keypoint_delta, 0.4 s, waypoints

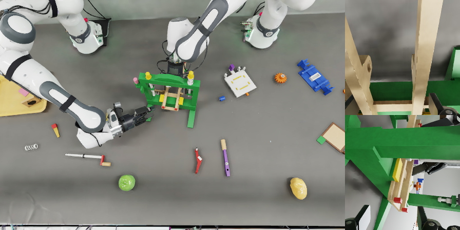R -136 955 342, 84 26 48, 23 -96 13, 60. L -32 976 462, -9 86 -50, 99 0 -16, 85. Camera 1061, -4 95 32, 100 4 0

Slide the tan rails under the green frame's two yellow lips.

R500500500499504499501495501 L497508500507501502498502503
